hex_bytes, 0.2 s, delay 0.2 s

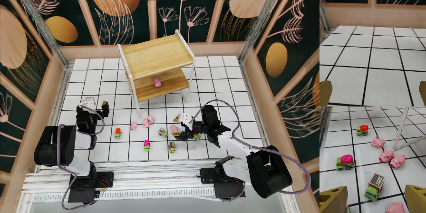R 69 850 387, -90 39 19, 18 -5 98, 61. L -340 861 528, -9 23 97, 100 -2 9, 93. Camera 967, 0 86 51, 100 0 0

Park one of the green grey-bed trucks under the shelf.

7BE7B080D86F8067C3578800800800800800800000
